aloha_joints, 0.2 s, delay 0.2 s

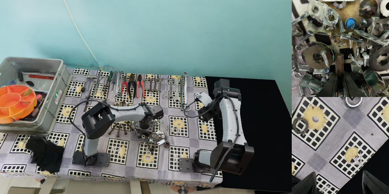R joints -8 75 71 -81 -7 -47, 224 -301 184, 12 11 -99, 63 -78 -1, 57. L joints -57 109 70 -51 0 -47, 180 11 17, -1 1 -100, -17 -99 -1, 9. Camera -179 -10 977, 53 2 -85, 6 -100 1
[-0.998, 1.903, 1.215, -0.893, 0.001, -0.829, 0.09, -0.143, 1.303, 1.239, -1.406, -0.122, -0.813, 0.58]

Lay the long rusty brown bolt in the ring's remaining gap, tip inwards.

[-0.928, 1.764, 1.233, -1.058, -0.003, -0.627, 0.00, -0.143, 1.303, 1.239, -1.406, -0.122, -0.813, 0.59]
